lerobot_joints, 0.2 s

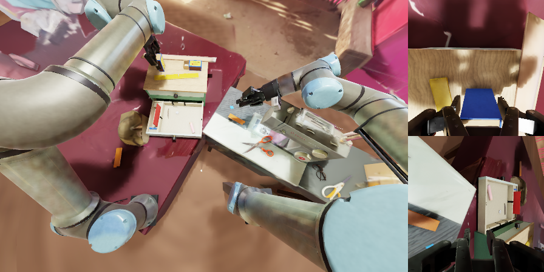R joints 64 -85 113 -99 -49 -28, 503 -202 186, 6 70 -71, 5 71 71, 30. L joints 78 -49 56 -98 -101 83, 768 221 183, -2 -19 -98, 100 -8 0, 62. Camera 180 -2 680, 30 -3 -95, -3 -100 2
{"right_j1.pos": 64.0, "right_j2.pos": -85.0, "right_j3.pos": 112.7, "right_j4.pos": -98.9, "right_j5.pos": -49.5, "right_j6.pos": -27.6, "right_grip.pos": 34, "left_j1.pos": 77.9, "left_j2.pos": -49.4, "left_j3.pos": 56.5, "left_j4.pos": -98.3, "left_j5.pos": -101.4, "left_j6.pos": 83.0, "left_grip.pos": 71}

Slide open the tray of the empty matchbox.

{"right_j1.pos": 64.0, "right_j2.pos": -85.0, "right_j3.pos": 112.7, "right_j4.pos": -98.9, "right_j5.pos": -49.5, "right_j6.pos": -27.6, "right_grip.pos": 34, "left_j1.pos": 72.9, "left_j2.pos": -49.9, "left_j3.pos": 55.5, "left_j4.pos": -95.0, "left_j5.pos": -87.5, "left_j6.pos": 78.1, "left_grip.pos": 70}
